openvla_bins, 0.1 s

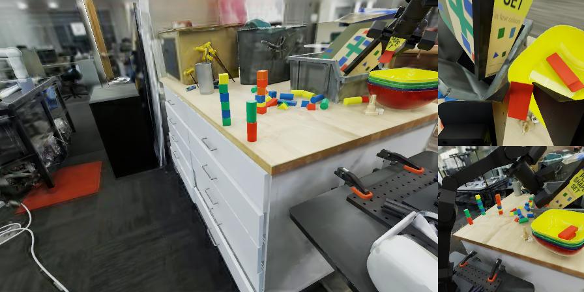R 609 -333 763, 16 43 89, 83 43 -36, 28. Camera 295, -7 -88 -47

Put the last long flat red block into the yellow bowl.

139 135 135 128 124 124 0
